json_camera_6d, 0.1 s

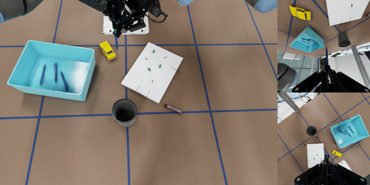R -75 -220 581, -4 41 91, -85 -50 19, 0. L -74 -208 624, -63 75 19, 70 66 -26, 10. Camera 802, 5 -41 -91
{"right": {"position": [-0.075, -0.220, 0.581], "rotation": [-0.531, 0.762, -0.370, -0.846, -0.499, 0.185], "gripper": 0.000}, "left": {"position": [-0.074, -0.208, 0.624], "rotation": [0.321, 0.031, 0.947, 0.704, 0.661, -0.260], "gripper": 0.010}}

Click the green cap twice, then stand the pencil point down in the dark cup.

{"right": {"position": [-0.106, -0.236, 0.542], "rotation": [-0.475, 0.793, -0.381, -0.879, -0.450, 0.160], "gripper": 0.022}, "left": {"position": [-0.074, -0.208, 0.623], "rotation": [0.320, 0.032, 0.947, 0.704, 0.661, -0.260], "gripper": 0.000}}
